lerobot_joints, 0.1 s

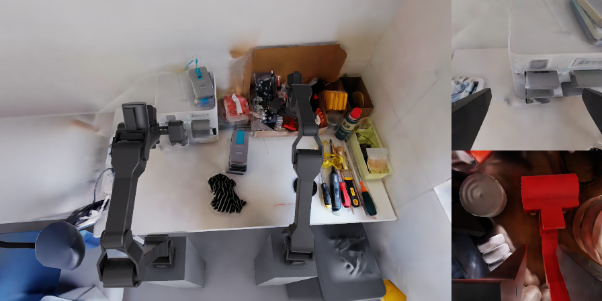R joints -4 141 128 -61 7 25, 540 -281 46, 26 -15 -95, -51 -86 -1, 28. L joints -1 70 74 -44 1 -1, 353 214 277, 77 -2 -64, -1 -100 2, 85. Camera -120 -2 940, 50 0 -87, -2 -100 -2
{"right_j1.pos": -4.3, "right_j2.pos": 140.7, "right_j3.pos": 127.7, "right_j4.pos": -60.7, "right_j5.pos": 7.3, "right_j6.pos": 25.4, "right_grip.pos": 33, "left_j1.pos": -0.7, "left_j2.pos": 69.6, "left_j3.pos": 73.6, "left_j4.pos": -43.6, "left_j5.pos": 0.7, "left_j6.pos": -0.8, "left_grip.pos": 99}

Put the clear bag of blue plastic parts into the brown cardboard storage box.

{"right_j1.pos": -4.3, "right_j2.pos": 140.4, "right_j3.pos": 128.2, "right_j4.pos": -61.6, "right_j5.pos": 7.3, "right_j6.pos": 25.5, "right_grip.pos": 34, "left_j1.pos": -0.7, "left_j2.pos": 69.6, "left_j3.pos": 73.6, "left_j4.pos": -43.6, "left_j5.pos": 0.7, "left_j6.pos": -0.8, "left_grip.pos": 100}
